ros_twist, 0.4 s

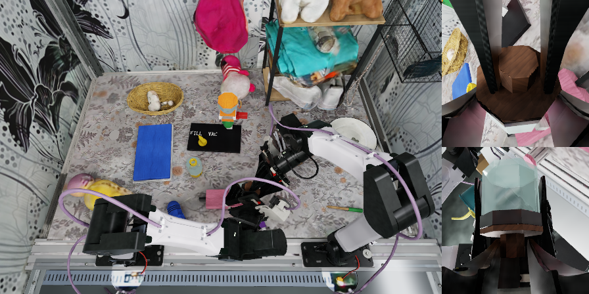R 148 -68 147, -36 78 -51, -30 -62 -73, 27. L 158 -32 117, 96 -18 -23, -29 -60 -74, 56. Camera -117 6 852, 50 3 -86, 1 -100 -3

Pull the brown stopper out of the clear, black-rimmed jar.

right_twist: {linear: {x: -0.001, y: 0.000, z: 0.010}, angular: {x: 0.02, y: 0.00, z: -0.02}}
right_gripper: {position: 0.000}
left_twist: {linear: {x: 0.003, y: 0.012, z: -0.014}, angular: {x: 0.09, y: 0.00, z: 0.02}}
left_gripper: {position: 0.015}
